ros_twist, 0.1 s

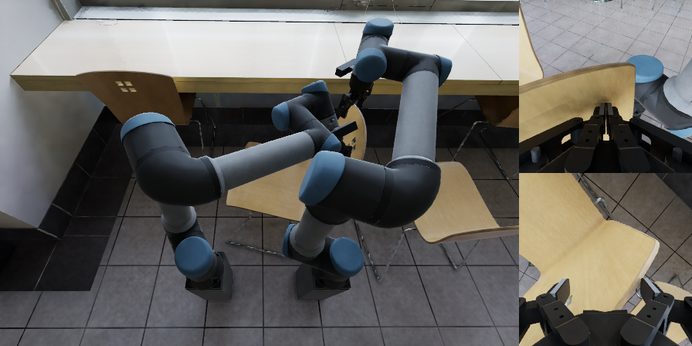R 490 -312 87, -5 -7 -100, 60 -80 2, 85. L 234 -239 43, -64 -38 -67, -52 86 0, 1. Camera -192 48 684, 55 -1 -83, 0 -100 1

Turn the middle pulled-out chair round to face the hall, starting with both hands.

right_twist: {linear: {x: 0.000, y: 0.000, z: 0.000}, angular: {x: 0.00, y: 0.00, z: 0.00}}
right_gripper: {position: 0.085}
left_twist: {linear: {x: 0.000, y: 0.000, z: 0.000}, angular: {x: 0.00, y: 0.00, z: 0.00}}
left_gripper: {position: 0.000}
